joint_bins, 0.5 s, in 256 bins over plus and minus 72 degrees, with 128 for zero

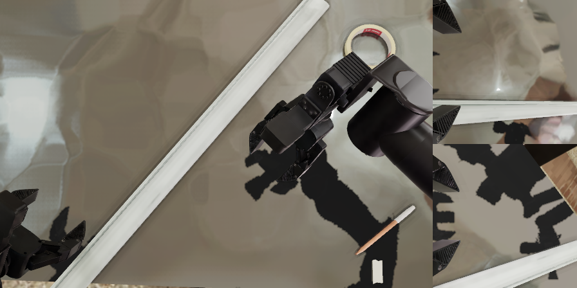R joints -48 -41 57 -95 4 1 90, 368 -91 59, -33 36 -87, 74 67 -1, 67. L joints 37 13 21 -158 -27 63 -68, 278 276 94, 54 -34 -77, -54 -84 -1, 96. Camera 161 4 1039, 24 0 -97, 1 -100 0

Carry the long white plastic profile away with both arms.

107 170 140 187 124 111 127 226 164 126 129 122 135 105 142 218
